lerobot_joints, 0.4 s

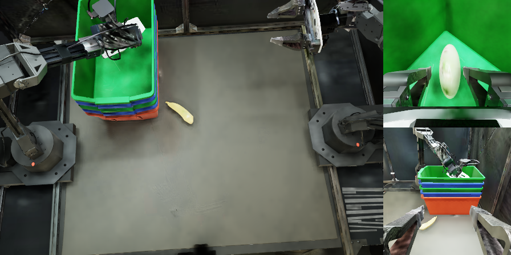R joints -80 -25 46 82 76 72, 213 -219 319, 1 98 -19, 100 -1 -1, 65. L joints 32 12 14 40 76 -109, 313 230 138, 46 41 -79, 64 -77 -3, 49. Camera -285 9 1061, 31 -1 -95, -6 -100 -1
{"right_j1.pos": -79.9, "right_j2.pos": -25.4, "right_j3.pos": 45.6, "right_j4.pos": 82.2, "right_j5.pos": 76.1, "right_j6.pos": 72.5, "right_grip.pos": 100, "left_j1.pos": 32.0, "left_j2.pos": 11.5, "left_j3.pos": 13.8, "left_j4.pos": 40.3, "left_j5.pos": 75.9, "left_j6.pos": -109.2, "left_grip.pos": 74}

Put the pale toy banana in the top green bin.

{"right_j1.pos": -79.9, "right_j2.pos": -25.4, "right_j3.pos": 45.6, "right_j4.pos": 82.2, "right_j5.pos": 76.1, "right_j6.pos": 72.5, "right_grip.pos": 100, "left_j1.pos": 29.5, "left_j2.pos": 6.6, "left_j3.pos": 1.4, "left_j4.pos": 39.0, "left_j5.pos": 89.8, "left_j6.pos": -100.4, "left_grip.pos": 74}
